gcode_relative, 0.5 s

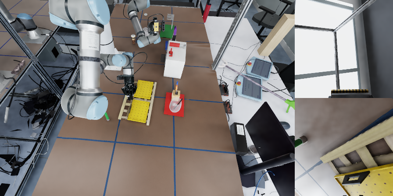R 261 -502 98, 11 -69 -72, 64 60 -48, 22. L 414 -26 386, 15 -86 48, -6 48 88, 58. Camera 422 -1125 1014, -3 57 -82, 100 8 1

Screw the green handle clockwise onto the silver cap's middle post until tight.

T1 G91 G1 X-91.9 Y-33.7 Z1.7 A-2.8 B-23.8 C-18.5 S22.5
T2 G91 G1 X-0.1 Y0.0 Z0.3 A0.0 B0.0 C0.0 S17.8
